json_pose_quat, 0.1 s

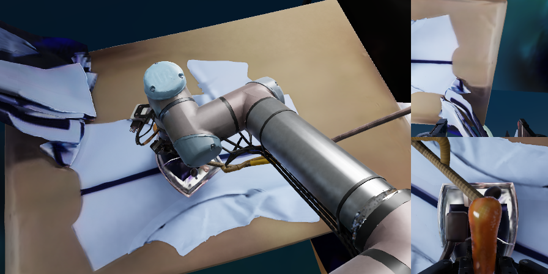R 498 -62 122, -1 0 -100, -42 91 1, 26. L 376 374 426, 49 1 -87, -4 100 -1, 88. Camera 155 -39 955, 38 -11 -92, -28 -96 0
{"right": {"position": [0.498, -0.062, 0.122], "rotation": [0.005, 0.216, -0.976, -0.002], "gripper": 0.026}, "left": {"position": [0.376, 0.374, 0.426], "rotation": [0.253, -0.020, 0.967, 0.001], "gripper": 0.088}}

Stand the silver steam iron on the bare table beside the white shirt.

{"right": {"position": [0.497, -0.087, 0.123], "rotation": [0.005, 0.216, -0.976, -0.003], "gripper": 0.000}}
